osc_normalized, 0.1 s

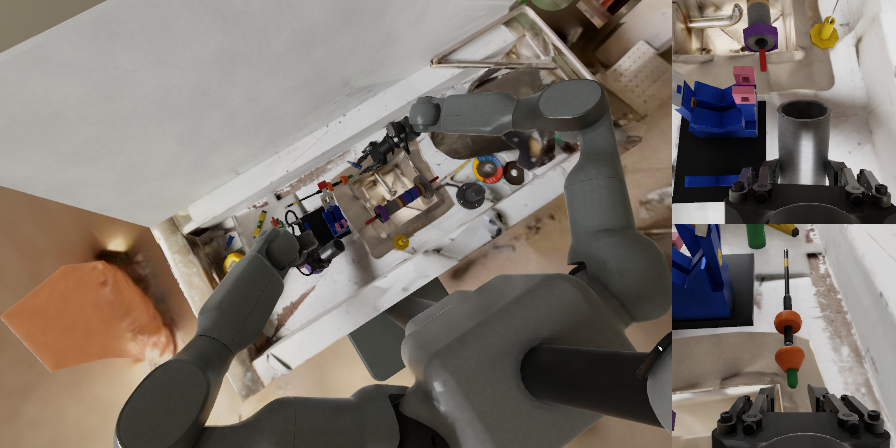R 554 -92 61, 7 64 -77, 99 -10 0, 34. L 342 170 158, -14 -36 -92, -99 9 12, 48. Camera 264 182 1069, 16 -9 -98, -52 -85 0

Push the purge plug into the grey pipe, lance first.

[0.000, 0.000, 0.000, 0.000, 0.000, 0.000, 0.25, 0.131, 0.007, 0.032, 0.137, 0.008, -0.023, 0.94]
